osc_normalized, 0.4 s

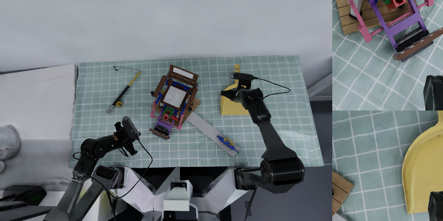R 354 -256 169, 42 3 -91, -13 -99 -10, 0. L 163 168 202, 35 -47 -81, -84 -54 -5, 0. Camera 0 -11 1062, 30 6 -95, 1 -100 -6

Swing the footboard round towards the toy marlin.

[-0.096, -0.080, 0.276, -0.025, -0.285, 0.065, 1.00, 0.151, 0.005, -0.191, 0.248, 0.049, -0.117, 1.00]
